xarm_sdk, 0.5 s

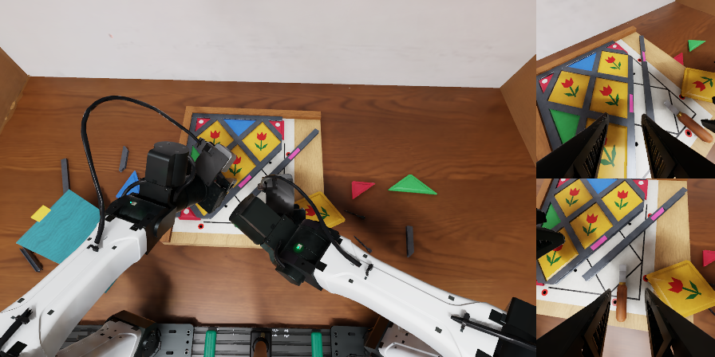R 259 -23 141, 61 7 -79, 8 -100 -2, 42. L 334 88 157, 58 -50 -65, -65 -76 0, 41. Camera 48 -1 751, 43 -1 -90, 1 -100 2
right.set_servo_cartesian([258.6, -22.7, 141.4, -178.6, -37.9, 3.9])
right.set_gripper_position(391)
left.set_servo_cartesian([334.1, 88.5, 157.5, -180.0, -49.7, -40.5])
left.set_gripper_position(379)

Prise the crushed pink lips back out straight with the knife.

right.set_servo_cartesian([251.4, -14.6, 129.9, -180.2, -39.4, 4.0])
right.set_gripper_position(400)
left.set_servo_cartesian([333.5, 87.9, 158.5, -180.3, -49.9, -40.6])
left.set_gripper_position(381)
